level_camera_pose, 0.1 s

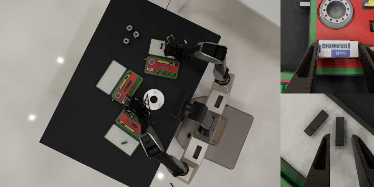R 189 1420 396, -30 78 54, 88 1 48, 25. L -95 1423 37, -65 63 42, 55 0 84, 42. Camera 1464, 0 100 6, 100 0 0
R547855349470578554588501548025 L476856259435563542555500584042

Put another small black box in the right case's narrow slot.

R547859351471579554588500548025 L476856259436565542554500584000
